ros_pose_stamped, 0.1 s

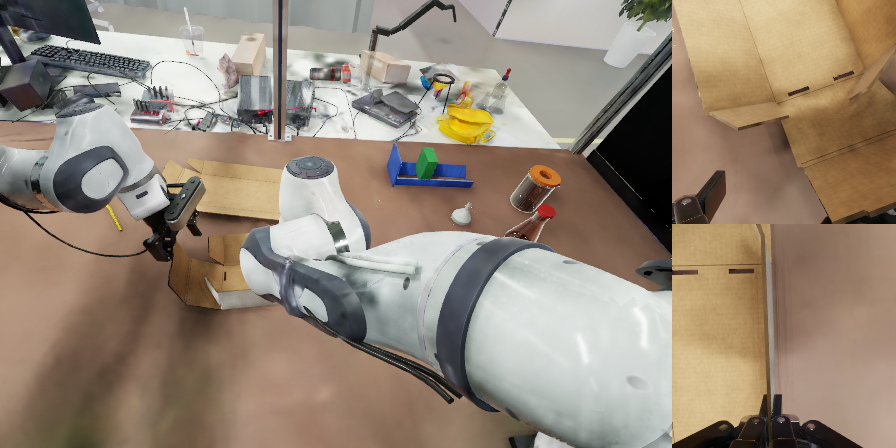R 355 -35 55, -3 0 -100, -100 -5 3, 4. L 474 215 50, -9 -29 -95, -96 28 1, 81. Camera 3 2 717, 63 -16 -76, -9 -99 13
right_pose: {position: {x: 0.3555, y: -0.0349, z: 0.0550}, orientation: {x: 0.723, y: -0.691, z: -0.014, w: 0.010}}
right_gripper: {position: 0.0038}
left_pose: {position: {x: 0.4743, y: 0.2152, z: 0.0501}, orientation: {x: 0.594, y: -0.789, z: 0.089, w: 0.126}}
left_gripper: {position: 0.0809}

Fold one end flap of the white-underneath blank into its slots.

right_pose: {position: {x: 0.3647, y: -0.0367, z: 0.0431}, orientation: {x: 0.711, y: -0.703, z: 0.002, w: 0.000}}
right_gripper: {position: 0.0000}
left_pose: {position: {x: 0.4865, y: 0.1896, z: 0.0304}, orientation: {x: 0.551, y: -0.817, z: 0.092, w: 0.140}}
left_gripper: {position: 0.0819}
